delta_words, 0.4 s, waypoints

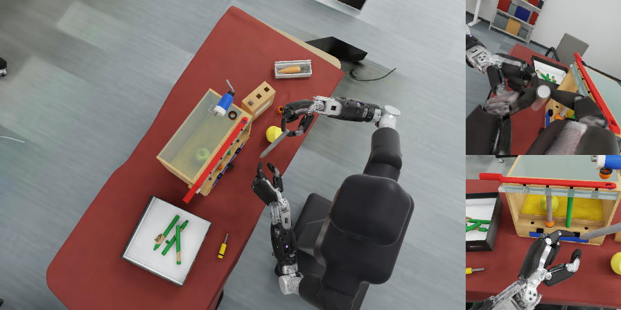R 178 1145 354, -60 15 -79, -76 -44 49, 15, tips 19 18 141, 20 60 144, 4 36 87, -12 31 84, -31 30 83. L 116 1237 262, -4 -2 100, -80 -60 -4, 30, tips 14 18 140, 13 72 146, 15 37 84, 30 31 80, 47 27 75. Camera 1409, 0 97 23, 100 0 0

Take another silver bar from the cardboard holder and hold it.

R right 0 tipaway 0 close 15t500500500i500500500 L left 5 up 2 away 38 tipleft 1 open 8i500500500
